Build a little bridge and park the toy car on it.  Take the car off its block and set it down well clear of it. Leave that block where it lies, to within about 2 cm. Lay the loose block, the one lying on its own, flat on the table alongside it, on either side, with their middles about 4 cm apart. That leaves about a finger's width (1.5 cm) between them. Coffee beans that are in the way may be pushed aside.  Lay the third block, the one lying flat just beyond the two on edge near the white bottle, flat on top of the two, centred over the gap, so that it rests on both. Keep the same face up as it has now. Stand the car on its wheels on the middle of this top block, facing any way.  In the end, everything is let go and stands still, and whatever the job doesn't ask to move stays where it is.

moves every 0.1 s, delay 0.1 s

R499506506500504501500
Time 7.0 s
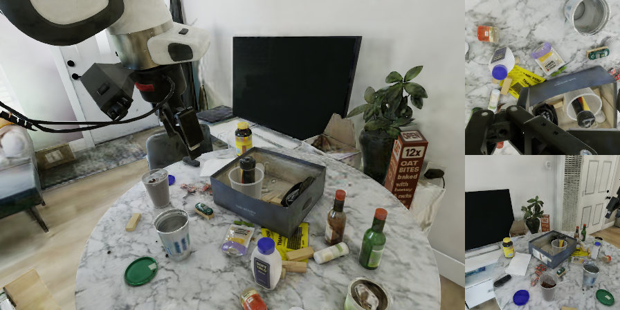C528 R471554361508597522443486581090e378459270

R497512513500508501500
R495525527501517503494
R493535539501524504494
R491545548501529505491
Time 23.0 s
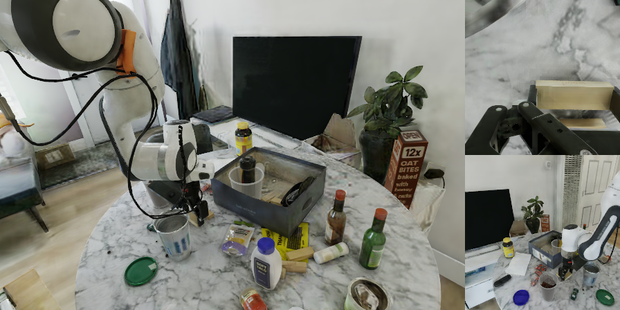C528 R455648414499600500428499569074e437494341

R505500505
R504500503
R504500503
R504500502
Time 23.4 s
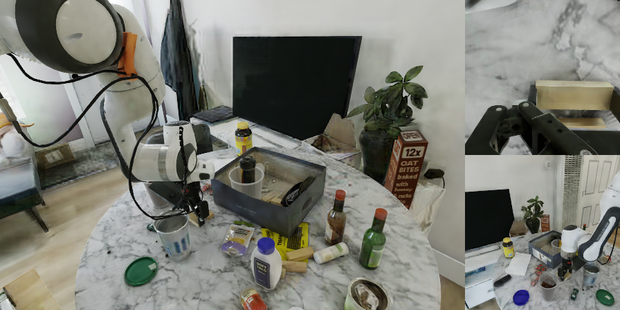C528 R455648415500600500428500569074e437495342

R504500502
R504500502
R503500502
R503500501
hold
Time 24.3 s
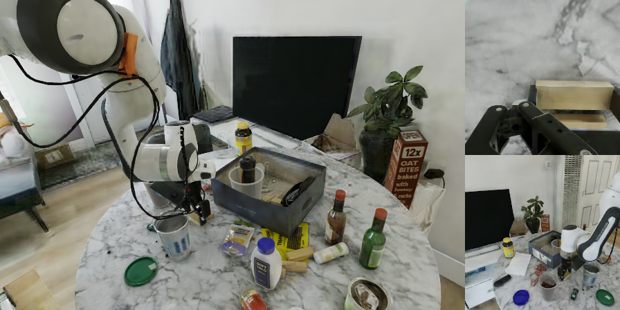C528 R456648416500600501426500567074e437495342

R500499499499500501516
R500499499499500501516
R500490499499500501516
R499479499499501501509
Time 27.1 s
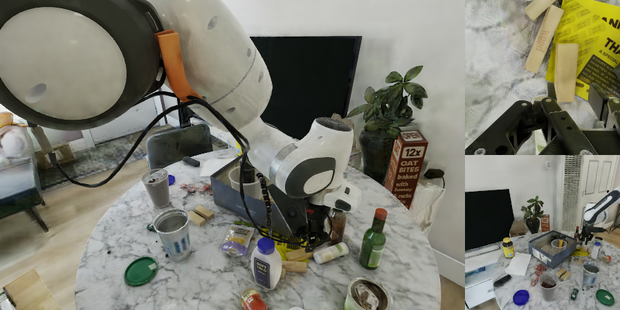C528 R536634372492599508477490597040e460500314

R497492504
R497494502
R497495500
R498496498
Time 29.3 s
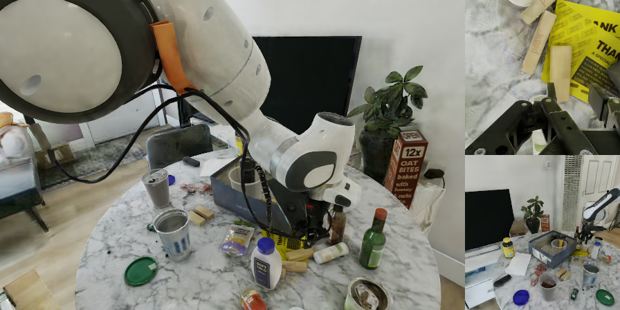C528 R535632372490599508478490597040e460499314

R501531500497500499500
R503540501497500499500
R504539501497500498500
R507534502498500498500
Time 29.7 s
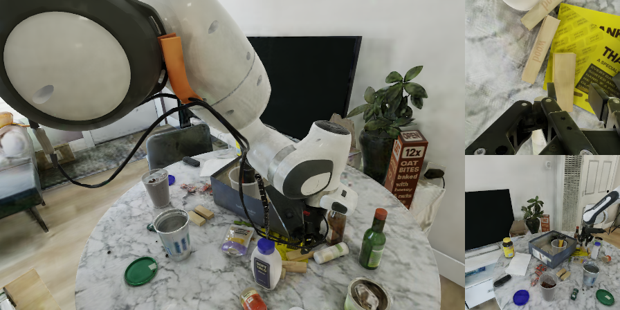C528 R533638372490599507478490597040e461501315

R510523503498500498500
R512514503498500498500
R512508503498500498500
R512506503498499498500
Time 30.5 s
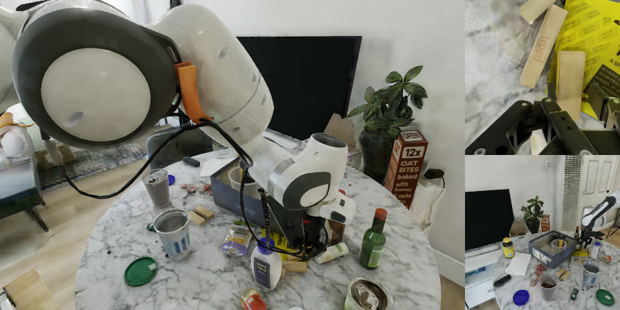C528 R535645373492599506477492597040e462507317

R501501499499501501460
R500499498499501501460
R499497498500501501463
R498498499500501501474
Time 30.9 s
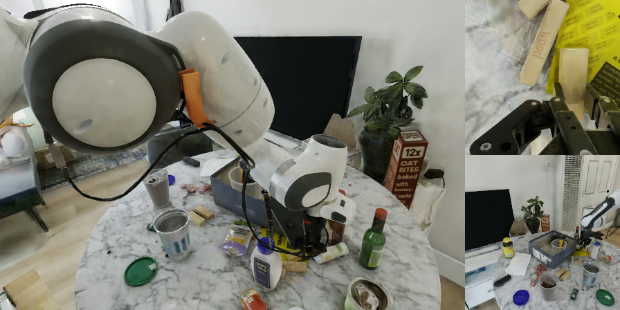C528 R536645373492600505477493597025e463508318

R498489499500501500475
R498479499500500500475
R490463501
R481449503
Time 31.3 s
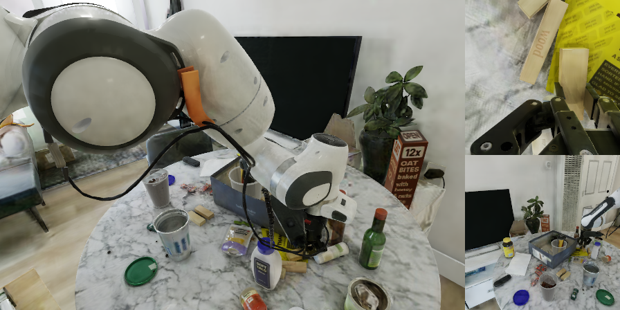C528 R537643373492600505478493597025e461505318

R459442508
R438440511
R420446514500499502490
R411451516
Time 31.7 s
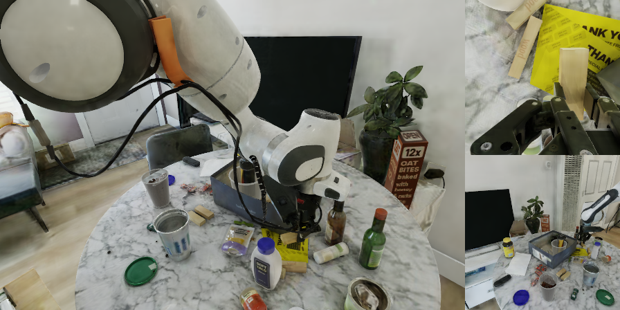C528 R528629378492600505477494597025e455495318

R407462520501494501490
R407470525502490500490
R409484530502484500490
R412494535502481500490
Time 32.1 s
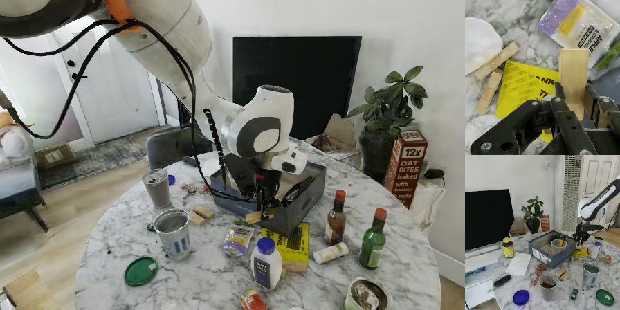C528 R506620387491600503469494595025e446484319

R416503539502478500490
R421509541502475499490
R427513542502474499490
R431516543502473499490
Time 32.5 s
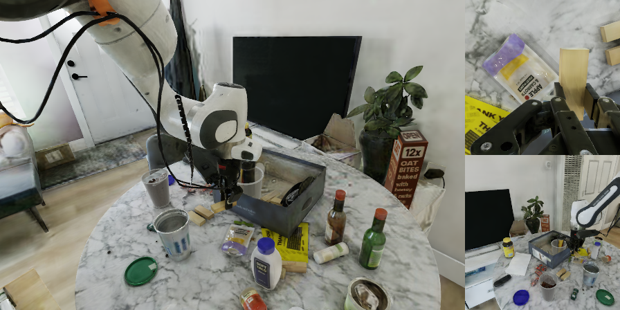C528 R482621402489599501450494587025e438481325

R441526544503476499490
R449535545503479500490
R468542536503485500490
R484546528503489501490
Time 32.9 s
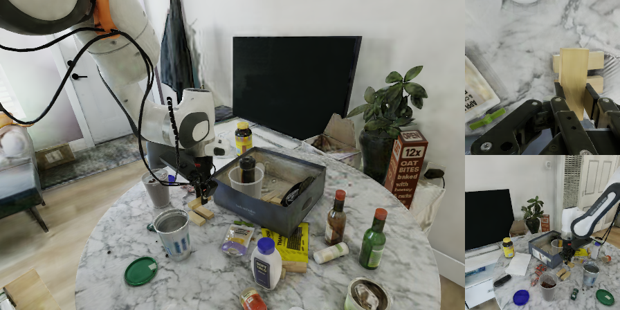C528 R461629416490599498431494572025e436486334

R498540517502493500490
R505533510502496500490
R506522507503497500490
R504514506503497500490
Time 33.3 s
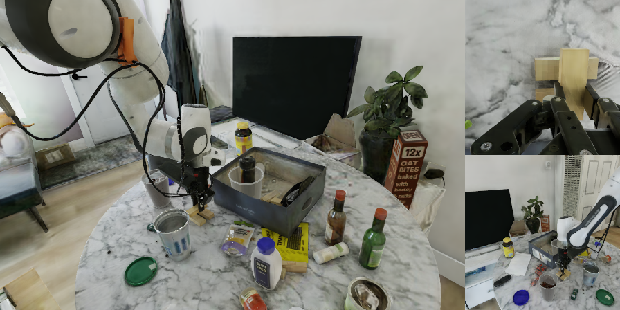C528 R460640419489599498429494570025e438493340

R502507505503497499490
R500502505503497499490
R500500504502497499490
R499500504502497499490
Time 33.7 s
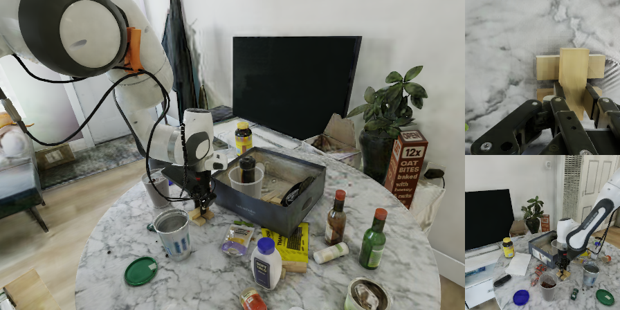C528 R460641420489599498429494570025e439495341

R499500503502497499490
R499501502502497499490
R499501502502497500490
R499501500
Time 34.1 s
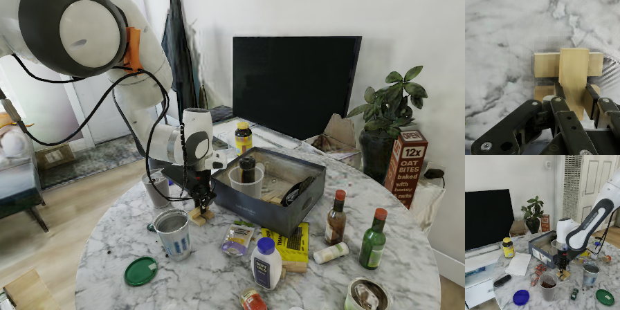C528 R460641421490599499428494569025e438495341

hold
hold
R499500498
R498499498
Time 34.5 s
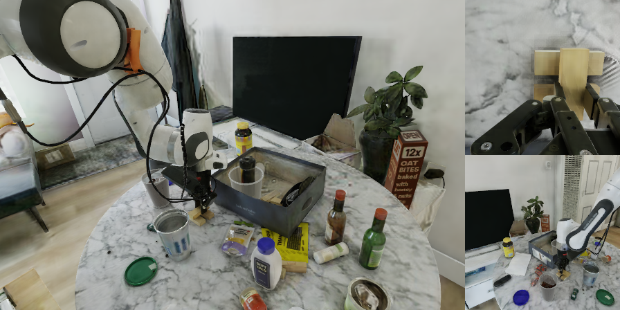C528 R460642421490600500426493567025e438495341

R498499498
R499499499
R499498499
R499498499
R499498499
R499499500
hold
R499499500500501500521
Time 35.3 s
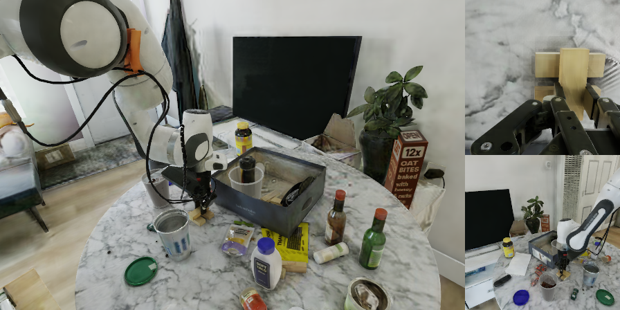C528 R460642420490599500427493568025e438495341

R499499500500500500521
R499490500500500500521
R499480500500500500512
R496471499499508499506
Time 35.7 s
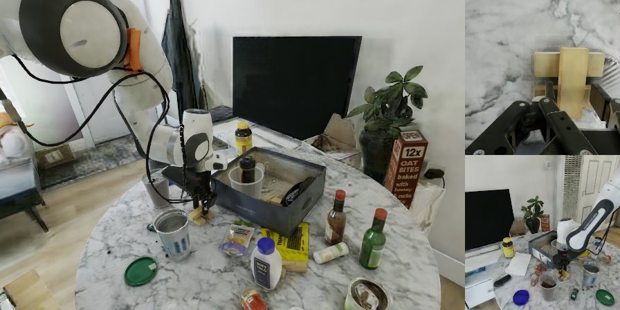C528 R460641421490599500427492568046e438494340

R493465497499516499500
R485469492497527498507
R477475489496536498500
R470484488495540497500
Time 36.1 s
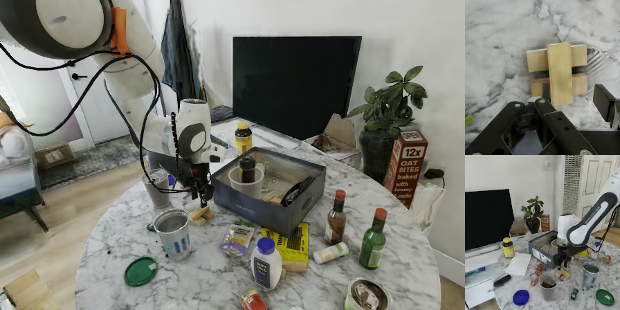C528 R458632421490599503443492582053e434489339

R468490488496542496500
R468494488496543496500
R469496487496543496500
R471498485497543496500
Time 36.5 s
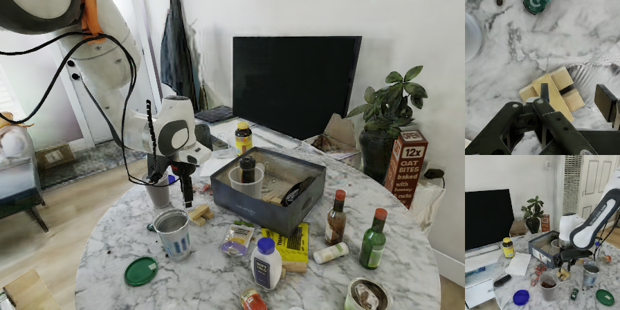C528 R448631419493600502481497598053e425483340

R473499484497543495500
R470502482497539496500
R467503480498534496500
R461507477498528497500
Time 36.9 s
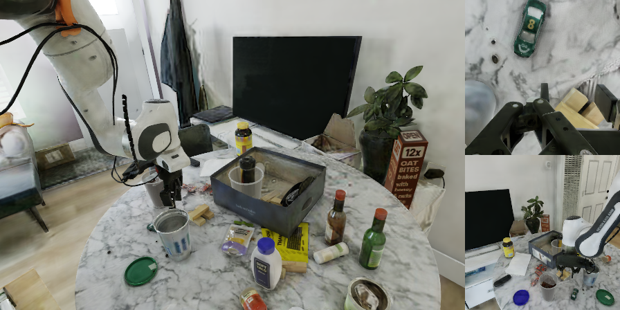C528 R439632415497600501520499598053e417480341

R457509473498524497500
R463508475498519498505
R471506479499515498505
R484502487500510498500
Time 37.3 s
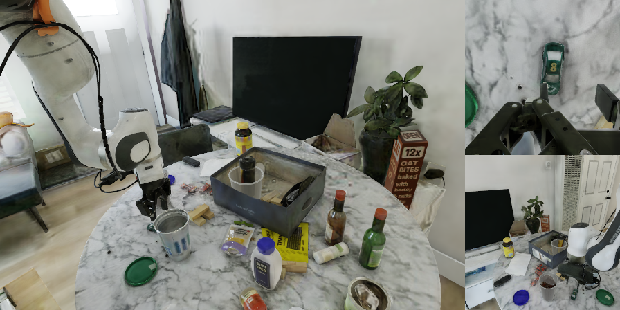C528 R427635408499600500539500592058e410478342

R494499494500506498500
R499498498500504499500
R501497500499503499500
R500498501
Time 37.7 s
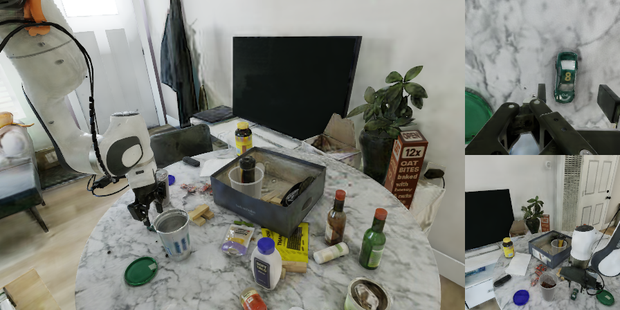C528 R426636406499600501542500591058e408478342

hold
R498499500
hold
hold
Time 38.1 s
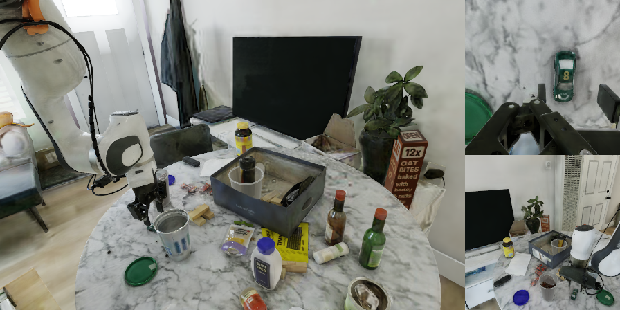C528 R425635407500600501544499590058e408478342

hold
hold
hold
hold
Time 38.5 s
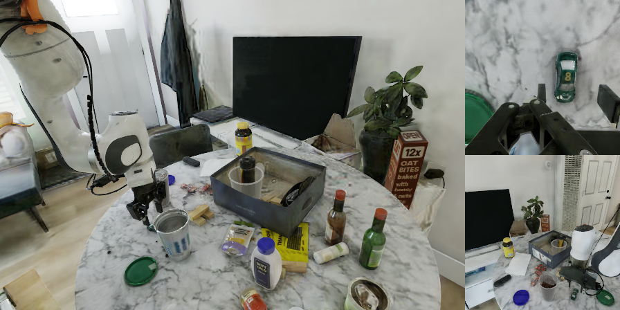C528 R425635406500600500544500590058e407477342

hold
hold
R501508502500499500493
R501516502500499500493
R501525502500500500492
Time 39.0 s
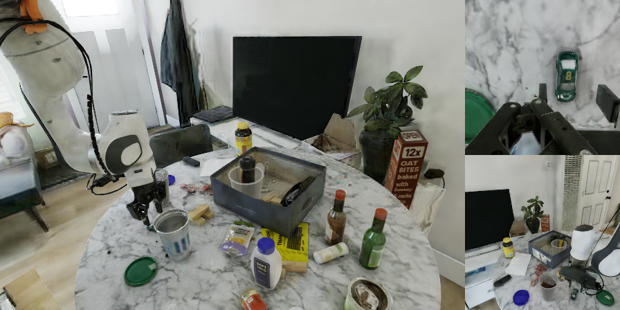C528 R425635406500600499545501590051e407478342

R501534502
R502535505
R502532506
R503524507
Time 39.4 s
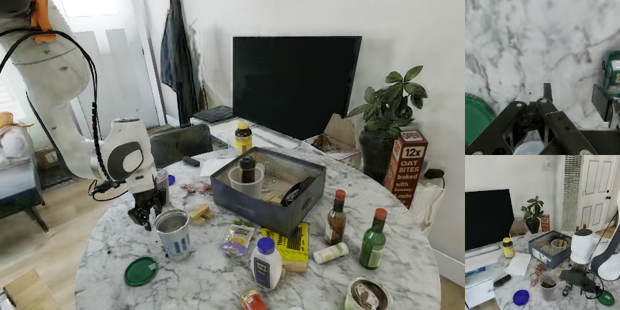C528 R425642404499600498544502590047e408481345

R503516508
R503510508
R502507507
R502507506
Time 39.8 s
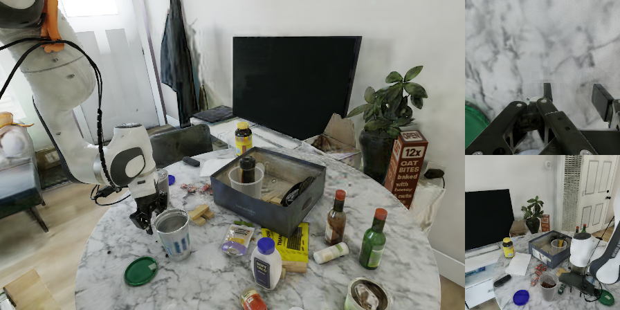C528 R425644405499600498544502590047e409483347

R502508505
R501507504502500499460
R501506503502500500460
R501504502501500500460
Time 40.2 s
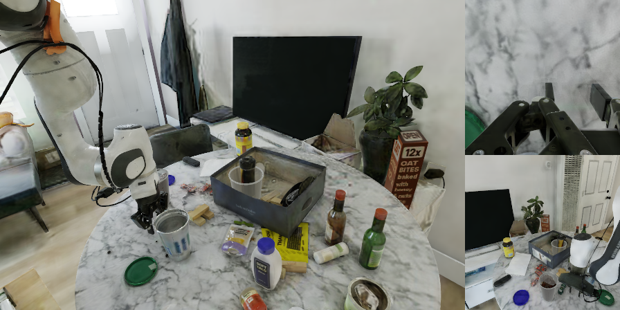C528 R425645406500600500544500590034e409484348

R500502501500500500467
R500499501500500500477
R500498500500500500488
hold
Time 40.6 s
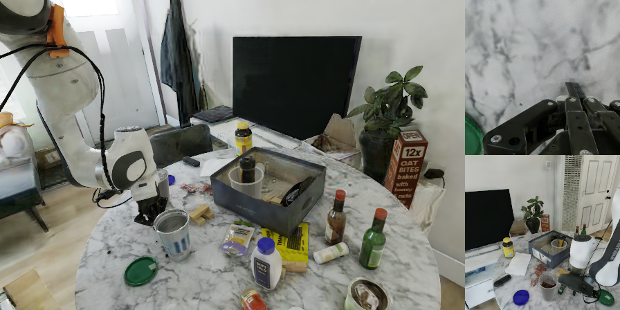C528 R425646407500600500544500590000e409485349

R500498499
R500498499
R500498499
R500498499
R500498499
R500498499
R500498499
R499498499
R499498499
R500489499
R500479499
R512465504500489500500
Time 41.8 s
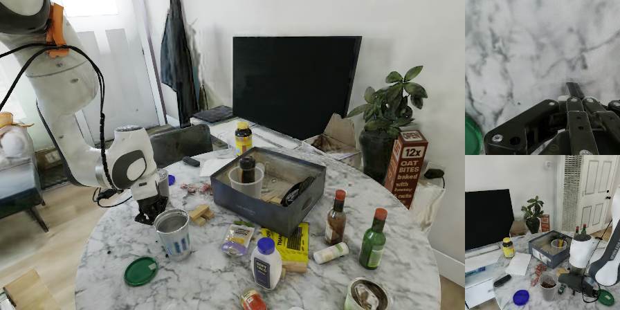C528 R426645407500600500545499590000e409484348

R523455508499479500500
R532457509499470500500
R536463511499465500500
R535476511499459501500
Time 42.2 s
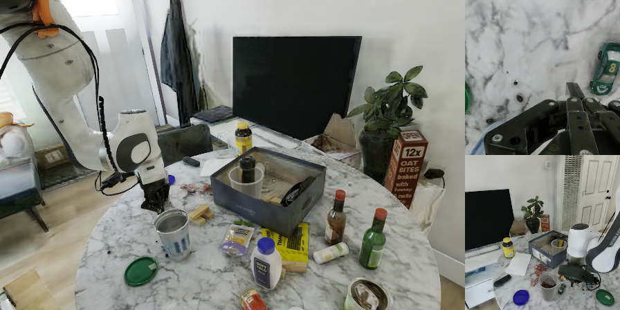C528 R434632411501600501522499597000e411479342

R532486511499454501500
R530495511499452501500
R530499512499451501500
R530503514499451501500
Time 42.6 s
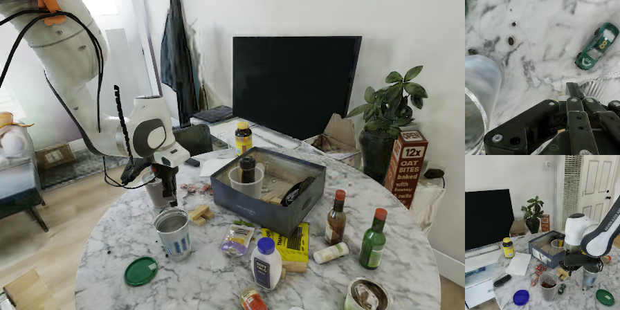C528 R444627413501600501477499597000e417477338

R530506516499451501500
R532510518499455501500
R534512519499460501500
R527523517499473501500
